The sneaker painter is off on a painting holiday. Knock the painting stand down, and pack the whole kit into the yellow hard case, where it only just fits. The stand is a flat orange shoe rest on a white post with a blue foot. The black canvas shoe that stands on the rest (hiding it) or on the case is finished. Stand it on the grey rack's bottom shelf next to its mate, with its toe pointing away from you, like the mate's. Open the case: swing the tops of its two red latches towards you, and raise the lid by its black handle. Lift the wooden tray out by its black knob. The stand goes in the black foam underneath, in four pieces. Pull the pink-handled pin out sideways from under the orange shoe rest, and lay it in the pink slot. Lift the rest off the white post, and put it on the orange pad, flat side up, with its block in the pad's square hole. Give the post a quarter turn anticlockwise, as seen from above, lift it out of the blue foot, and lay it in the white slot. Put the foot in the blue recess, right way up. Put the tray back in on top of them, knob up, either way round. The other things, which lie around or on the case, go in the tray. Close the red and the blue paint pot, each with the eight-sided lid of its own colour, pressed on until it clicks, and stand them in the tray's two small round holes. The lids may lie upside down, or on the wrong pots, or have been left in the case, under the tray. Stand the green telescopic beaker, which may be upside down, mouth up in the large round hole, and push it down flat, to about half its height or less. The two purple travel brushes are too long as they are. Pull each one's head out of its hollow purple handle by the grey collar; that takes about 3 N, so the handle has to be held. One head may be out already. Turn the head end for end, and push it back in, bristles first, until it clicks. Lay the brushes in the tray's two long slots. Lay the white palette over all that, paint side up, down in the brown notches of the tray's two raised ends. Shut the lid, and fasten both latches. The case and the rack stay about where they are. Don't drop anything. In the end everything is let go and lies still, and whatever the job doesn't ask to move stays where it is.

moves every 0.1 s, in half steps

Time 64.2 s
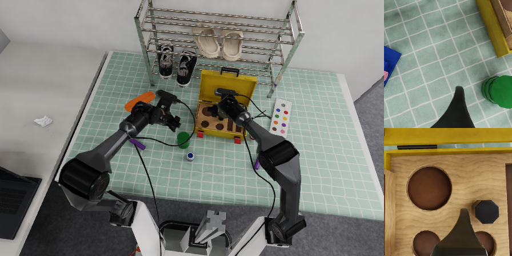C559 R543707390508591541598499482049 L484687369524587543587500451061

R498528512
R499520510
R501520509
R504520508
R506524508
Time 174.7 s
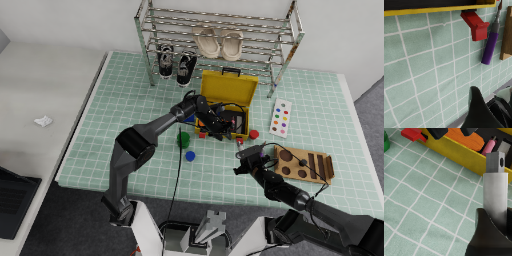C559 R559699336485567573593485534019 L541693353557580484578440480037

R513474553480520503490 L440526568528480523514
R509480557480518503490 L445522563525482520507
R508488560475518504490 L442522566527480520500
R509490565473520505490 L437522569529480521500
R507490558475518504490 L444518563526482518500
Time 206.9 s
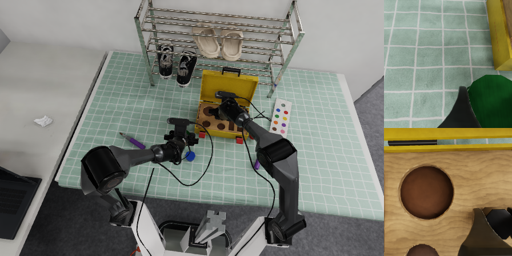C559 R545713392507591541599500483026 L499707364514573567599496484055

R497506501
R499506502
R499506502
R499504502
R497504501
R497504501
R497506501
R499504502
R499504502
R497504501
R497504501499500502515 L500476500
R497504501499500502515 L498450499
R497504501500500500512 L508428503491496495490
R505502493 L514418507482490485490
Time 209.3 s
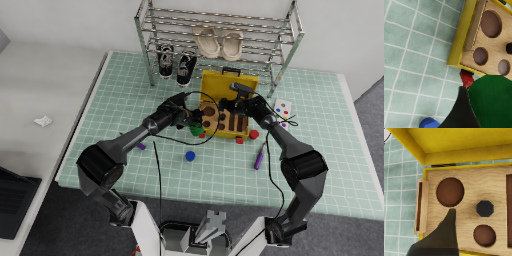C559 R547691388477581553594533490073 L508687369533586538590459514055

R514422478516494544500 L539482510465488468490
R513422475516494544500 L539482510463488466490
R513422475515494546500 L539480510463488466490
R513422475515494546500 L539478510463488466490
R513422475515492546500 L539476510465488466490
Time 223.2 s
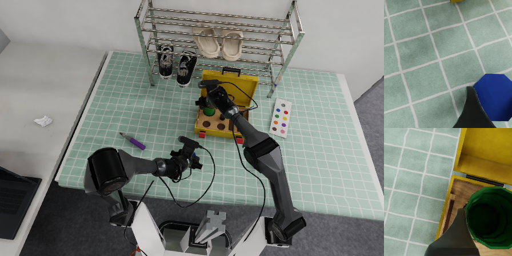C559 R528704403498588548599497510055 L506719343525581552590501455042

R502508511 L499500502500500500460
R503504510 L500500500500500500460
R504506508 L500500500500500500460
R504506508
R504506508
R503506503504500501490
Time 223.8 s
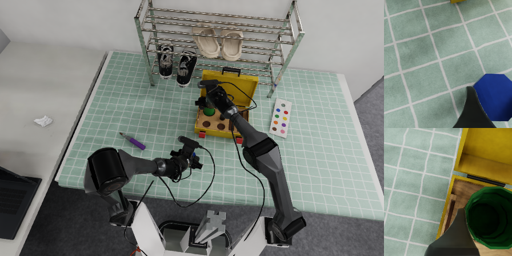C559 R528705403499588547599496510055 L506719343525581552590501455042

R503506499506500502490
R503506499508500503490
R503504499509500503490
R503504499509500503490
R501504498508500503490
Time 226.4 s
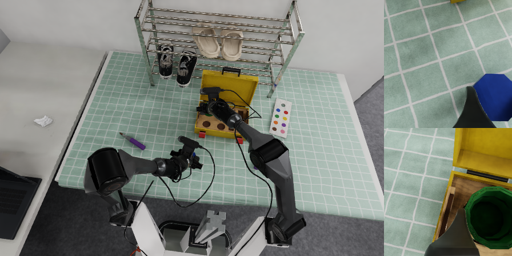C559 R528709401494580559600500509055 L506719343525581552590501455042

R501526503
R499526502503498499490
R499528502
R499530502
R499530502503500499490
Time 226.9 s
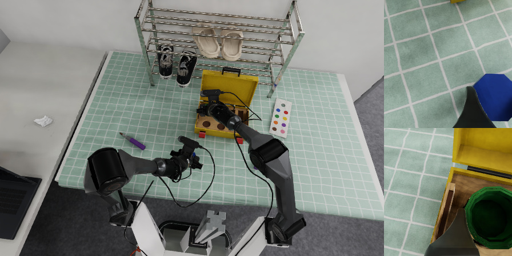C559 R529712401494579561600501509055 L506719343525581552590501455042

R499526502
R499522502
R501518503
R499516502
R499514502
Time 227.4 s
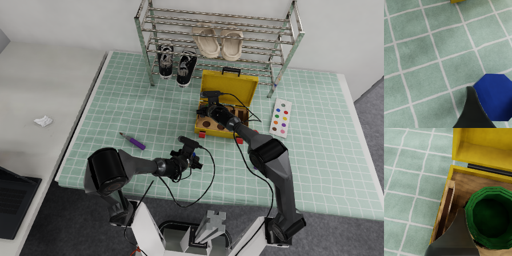C559 R529713401494578562600501509055 L506719343525581552590501455042

R501512503
R499512502
R499512502
R499512502
R499512502
R499512502
R499512502
R499512502
R499512502
R503506503
R504500506
R502500505
R502500505
R504502506
R506504508
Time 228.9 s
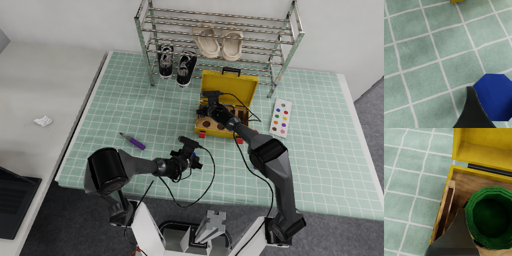C559 R529713401494579562600501509055 L506719343525581552590501455042

R506504508
R506504508
R506504506
R506504506
R502508505
R501512503
R501512503
R501512503
R501510503
R501510503
R501512503
R501512503
R501510503
R503512503
R503510503
R501510503
R501510503
R501512503
R501510503
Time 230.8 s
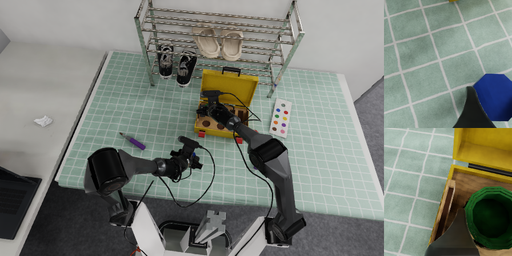C559 R529713402494578562600501509055 L506719343525581552590501455042

R503510503498500499514
R501510503498500499506
R503512503
R501502496
R500502494
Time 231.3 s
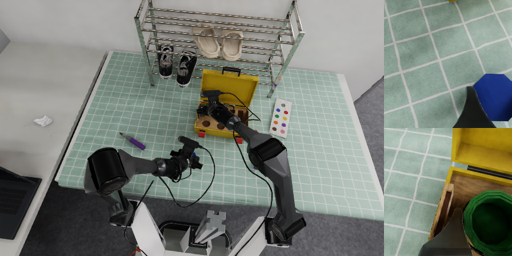C559 R529714403494578562600501510061 L506719343525581552590501455042

R500502494
R500502494
R500502494
R500502494
R500482494501500503500 L504482501502500494490
R498462493503500503500 L507466505506500489490
R516442480503496503500 L510436512504500489490
R531422467506492502500 L513412517503500491490
R552438461504486501500 L518402528501500496490
R569460463504484501500 L521402535498500499490
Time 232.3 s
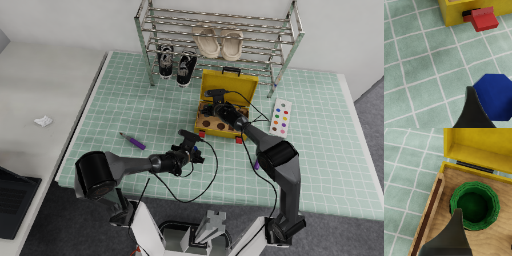C559 R533707398491579561599500513061 L508709345529579553589497455042

R574480465504482501500 L519406541497500503490
R550486478504486501500 L513430528
R546482478506484502500 L519450541495500502490
R551480476508482503500 L527464556494500504490
R565482468508480503500 L535466574494502506490
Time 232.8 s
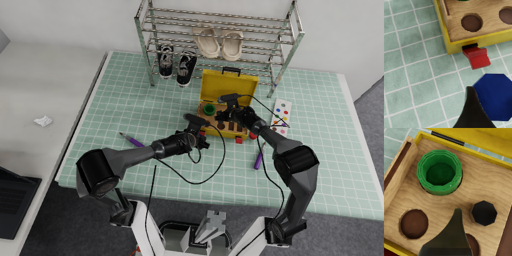C559 R547707389484581557597500526061 L513697356525583551590499457042

R549480482508486503500 L528480553494502504490
R550480480506486500500 L527486554494502506490
R554482475506484500500 L533490563492500506490
R567484467506480500500 L539488576491500507490
R553486477506486500500 L528490557494500504490
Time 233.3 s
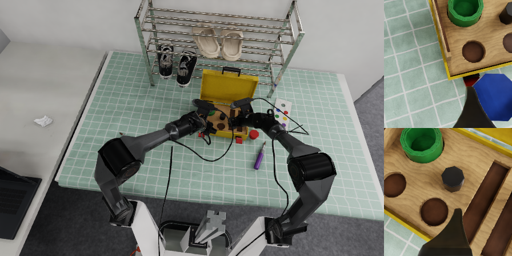C559 R559706383477581554593501537061 L519696369520587545590501457042

R554486475504486499500 L527504554494500504490
R561488467503484499500 L530516560494500506490
R572490458501480498500 L537522569494500506490
R572498458501480498500 L527528550494502506490
R565504462501482498500 L516528527494502504490
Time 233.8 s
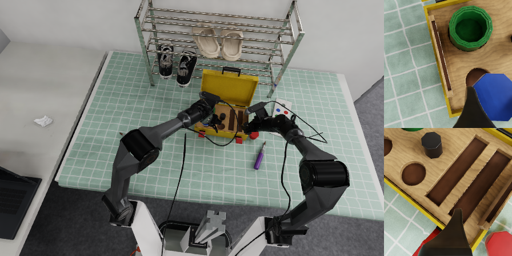C559 R572706376471581550587501548061 L524703381515590541590504457042

R553508466503484499500 L509522512495502502490
R542506472503486499500 L508516507497500501490
R530502481503490499500 L508506507
R522504485503494499500 L508496507
R515508486 L508490507
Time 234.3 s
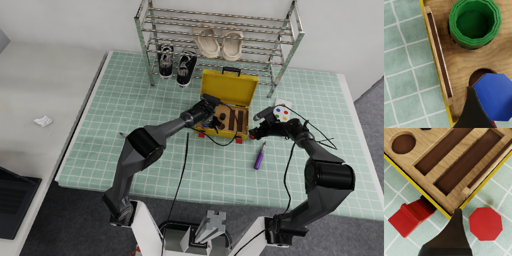C559 R579709372468581548583500555061 L524708381513592538590505457042

R515510488502498501500 L507486505
R513510492 L507486505
R513510492500498500500 L507486505
R512514491 L505488504
R512516490 L504492501
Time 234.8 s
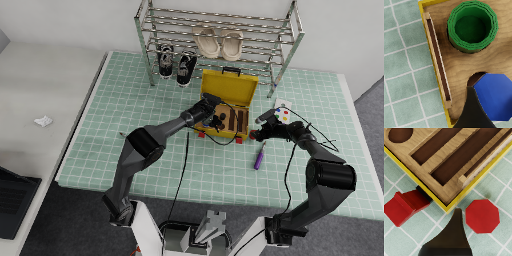C559 R582711371467581549582499557061 L525707382514591539590505457042

R510514491497498501500 L502496501
R506508494 L502496501
R502504494
hold
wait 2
R497522503 L497502501497500501490
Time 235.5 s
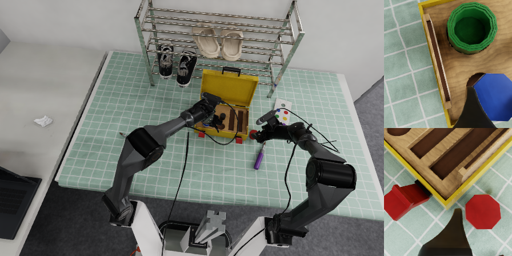C559 R582712370466581547581500558061 L525706382514591539590504457042

R492544510 L495506502
R492552512 L495506502
R492548512 L496508501
R495528509 L498512499
R497512508 L499518497497500503490
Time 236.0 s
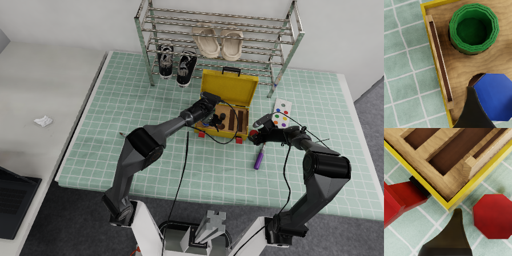C559 R581720371465581547581502558061 L524706382514591538590504457042

R501504504 L499522497
R501502503 L497526497496500505490
R501502503503500497460 L499522497
R501502503501500496460 L498516499
R501502503501500498460 L498512499
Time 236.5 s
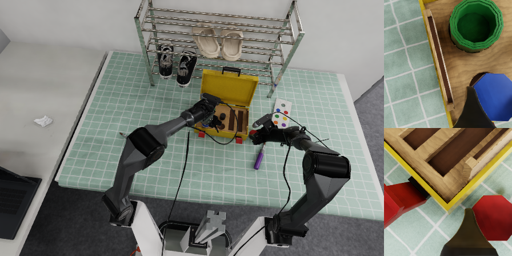C559 R581720372465581547581501558041 L524708382513592537590505457042

R501502503501500498460 L498510499
R502502501501500498460 L498508499
R502502501501500498460 L498508499
L503506503500500500490
L507506509503500497490
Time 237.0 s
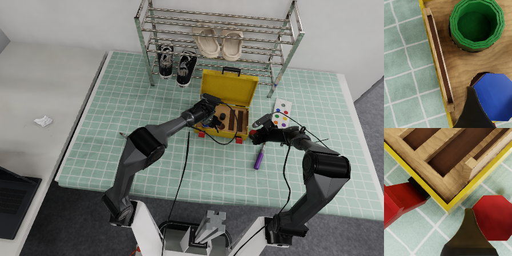C559 R580720372465581547581501558041 L524709382513592537590505457042

L508504513504500495490
L511502517506500494490
L510504512506500496490
L507504509
L504504506
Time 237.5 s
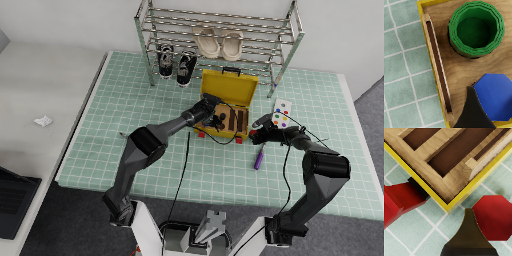C559 R580720372466581548581500558041 L525710384514591538590504457042

L502502505
L501500503506500496490
L499502497508502494490
L499502497511502493490
L499500497511502493490
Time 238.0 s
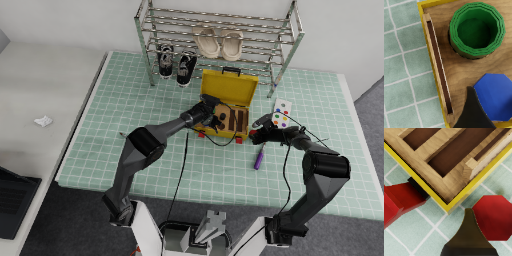C559 R580720372466581548581500558041 L525710384517590541591503458042

L499500497511500493490
L499500496513500494490
L499502496513502492490
L499502496513502492490
L499504497508502496490
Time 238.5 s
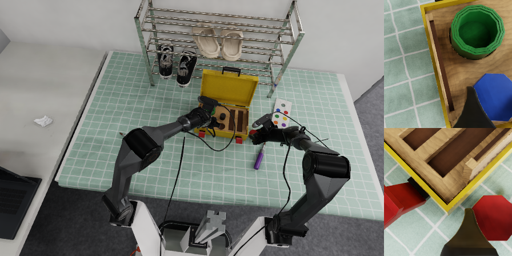C559 R580720372466581548581500558041 L525710384520585548591502458042

L501506498
L501506498
L501506498
L501506498
L501506498
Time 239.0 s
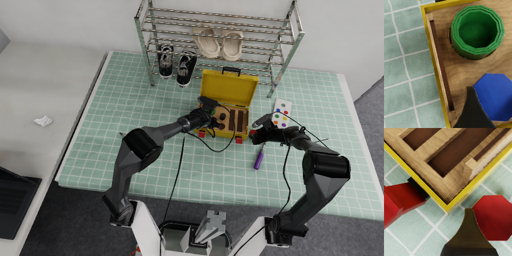C559 R580720372466581548581500558041 L525710384521585548591502458042

L501506498
L501504498
L501504498
L501504498
hold
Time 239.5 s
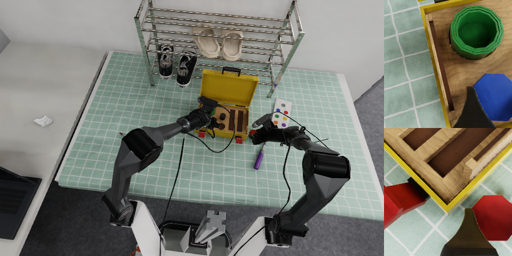C559 R580720372466581548581500558041 L525710384521585549591502458042

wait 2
R499484502504500499490 L500502500497500501514
R500466506509500499490 L500502500497500501510
R496440501509500499490 L500502500497500501508
R491412495508500501490
R491414495508500503490 L500492500
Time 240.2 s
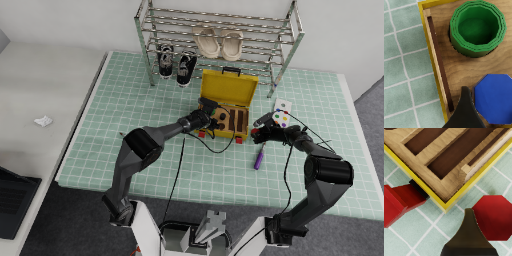C559 R582715371469581550582496557041 L525712383520585548590503457051

R480392484503498503490 L500466500503498497500
R472366477 L501442498506500494500
R454366481497498501490 L487434495503494492500
R442386485494498500490 L476432491500490494500
R434406489492500499490 L464442489495484496500
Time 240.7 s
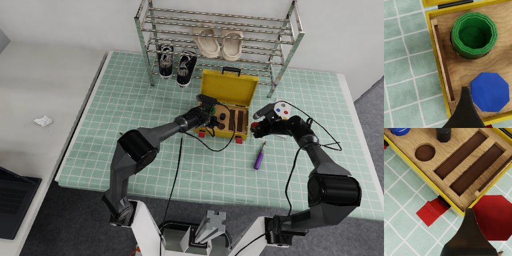C559 R574696368469582548581497558041 L523704382521585549591501459051

R455432490 L469460491496488499500
R448450498494502500490 L458480491492484497500
R433460508494502500490 L447494494491478495500
R417464513492502499490 L433502491489470494500
R437472509492502499490 L446504491491476497500
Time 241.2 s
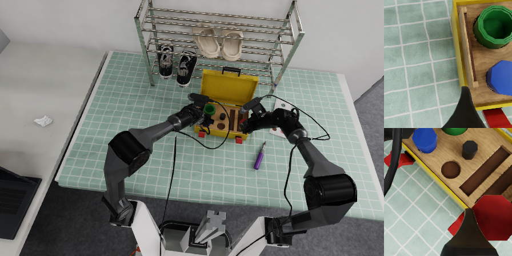C559 R561691368470586542581500559041 L515702381517587547596497470051

R441488515492502499490 L446504491491476497485
R439498523492502499490 L442504490489474496485
R429504532492502497490 L432506488487470495492
R445498523494502498490 L446502489491476497500
R458508528 L446502489491476497500
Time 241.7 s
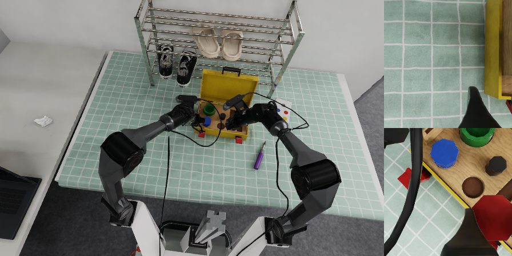C559 R548695372472589536581502558041 L504704379511589544599494486037

R464520536498502499490 L442504490489474496500
R461532550 L433506486487472495500
R470516542 L446504489491478497500
R478514532502504501490 L439506487489474496500
R487516525500504500490 L427510484487468495500
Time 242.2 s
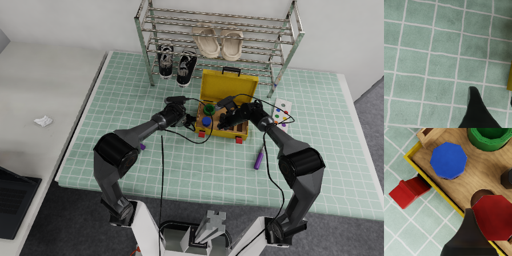C559 R542706377474591532581503558041 L494706378507592539600492502037

R491510520 L436508483487472495500
R494496517 L427510484487468495500
R495480513 L421510482485466495500
R498476512 L434508483487470495500
R498474512 L428508483486468497500
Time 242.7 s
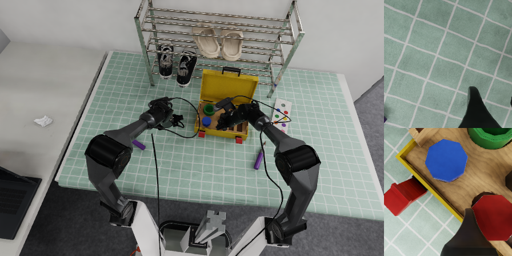C559 R542709378474592531582504558041 L479708376502595531597490524037

R498474512 L422510480484466496500
R496476511 L435508481487470495500
R497478508 L428510481487468495500
R499484504 L423510479485466495500
R499488502 L435508481487470495500
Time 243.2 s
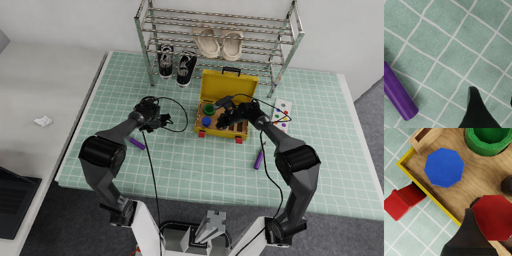C559 R542707380474591533582503557041 L465711374499597523589490544037

R500490500 L431510479484470496500
R500492500 L425512477484468496500
R501496498 L438510478486474497500
L432512478484470496500
L425512477484468496500
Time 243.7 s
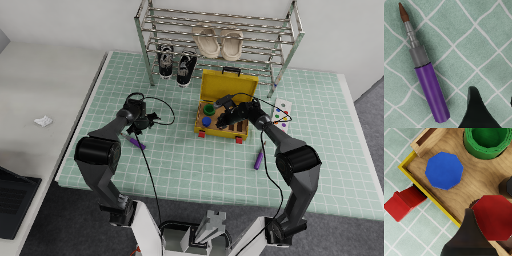C559 R542706380474590534582503557041 L452713372498599515578492562037

L437510480487472495500
L442514479484474496500
L448516479484476496500
L452516479484478496500
L457510484489482496500
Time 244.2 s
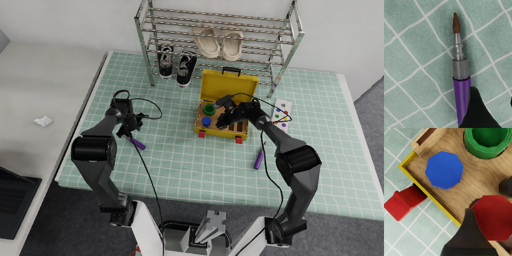C559 R542706380474591533582503557041 L440715369498600507565496576037

L470506489492486497500
L477504492492490497500
L481504493494490498500
L481504493494490498500
L481504493494490498500
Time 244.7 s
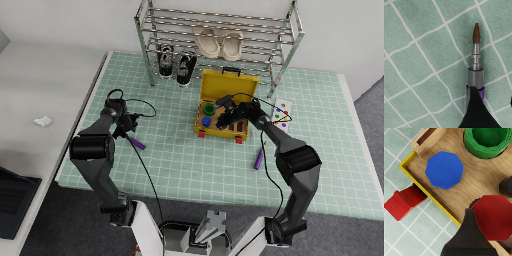C559 R542706380474591533582503557041 L435716368499600504560497580037

L481504493492490499500
L481502495492490499500
L485502495494492498500
L491500495496494499500
L497500497
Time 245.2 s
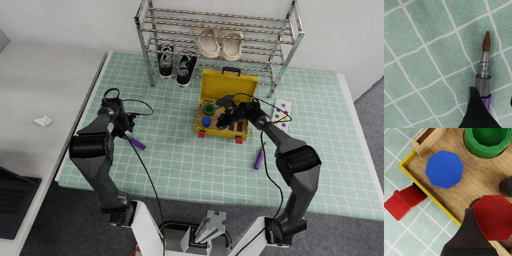C559 R542706380474591533582503557041 L432716367499600502557499582037

L499500496
L499500496
L499500496
hold
hold
hold
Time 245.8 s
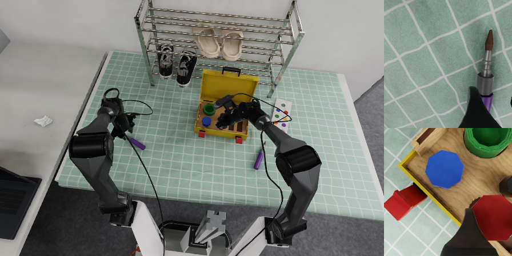C559 R542706380474591533582503557041 L432716367499600501556500583037

hold
hold
R501508498496500499490 L499522502
R501516496492500497490 L501542503500498500500
R501516496494500498490 L501540503
R501522498494500498490 L502540501
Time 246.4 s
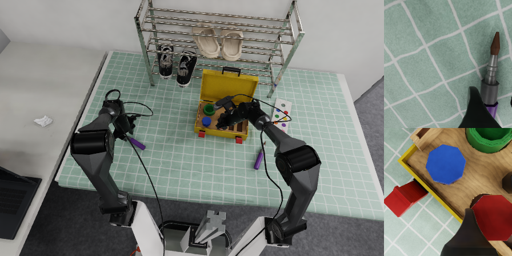C559 R542707379474592531582504557041 L432721367500600499555501584037

R500524500495500496490 L502538501502498501500
R499522502495500496490 L503530499
R499516502 L503520499
R499510502 L501510498
R497508509502500501490 L501506498
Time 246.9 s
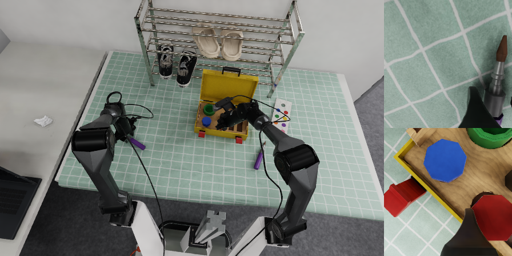C559 R542709378476592529582503557041 L432724367500600500554501584037

R493506514504500501490 L501506496
R491506518506500502490 L503506497502500501464
R490506522507500505490 L501504498502500501464
R491508518505500504490 L500502500500500500479
R493510514 L500502500500500500484
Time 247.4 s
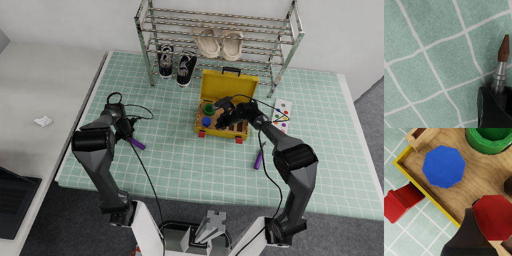C559 R541710380475592531582503557041 L432725367500600500553500585017

R494508511 L500500500500502500484
R495506509 L500500500500500500484
R500508506506502502490
R503508503509502505490
R504508501513502507490
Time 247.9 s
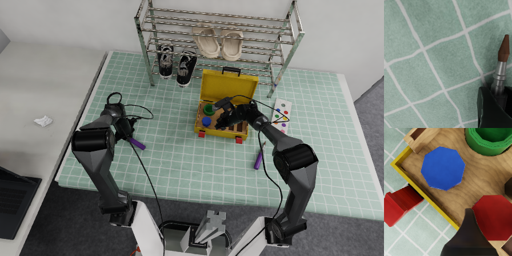C559 R541711380474590534582502557041 L432725367500600500553500585017

R500504500513500507490
R502504501513500507490
R502504501513500507490
R504504501513502507490
R504504501513502507490
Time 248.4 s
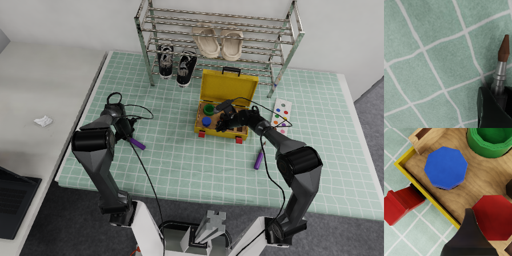C559 R541711380470586541582501558041 L432725367500600500553500585017

R504508501507502505490
R502510501501502503490
R502510501
R502508501
R502508501
R502508501
R502510501
R502508501
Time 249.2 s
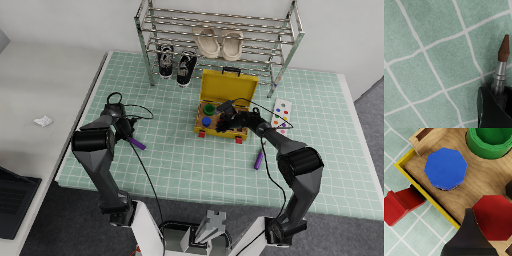C559 R541711380469585543582501557041 L432725367500600500553500585017

R502508501
R502508501
R503508499
R503506499
R503506499
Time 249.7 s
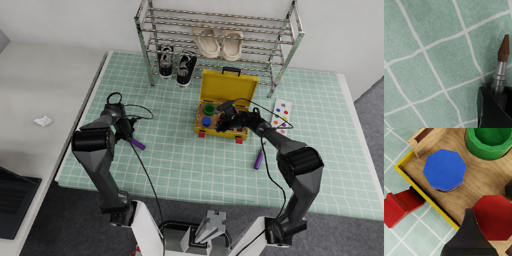C559 R541711380469585543582501557041 L432725367500600500553500585017

R503506499
R501506498
R503506499
R501506498
R501504498
R501504498
R501504498
R501504498
R501504498
R501504498
R501504498
hold
R501504498498500499514 L499484504506500500490
R501504498498500499510 L499468510513500500490
R501504498498500499508 L521454506518504498490
R499484504 L544440503521508495490
R499464504506498502500 L565440496520510490490
